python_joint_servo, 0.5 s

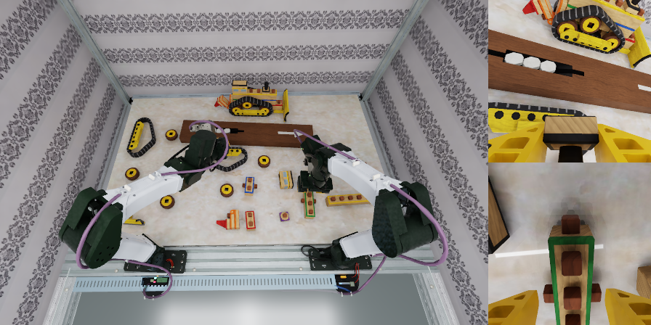R joints 17 85 53 -58 0 22, 227 -231 57, 0 0 -100, -7 -100 0, 46. L joints -32 83 49 2 -14 -35, 372 95 159, 81 -26 -52, -6 -93 37, 31. Camera -102 2 848, 49 1 -87, -1 -100 -1
right.servo_j([0.303, 1.487, 0.934, -1.009, 0.001, 0.385])
right.gripper.move(0.046)
left.servo_j([-0.561, 1.453, 0.856, 0.041, -0.251, -0.606])
left.gripper.move(0.031)

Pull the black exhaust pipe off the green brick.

right.servo_j([0.303, 1.451, 0.961, -1.062, 0.001, 0.381])
left.servo_j([-0.465, 1.573, 1.017, -0.268, -0.310, -0.253])
left.gripper.move(0.000)
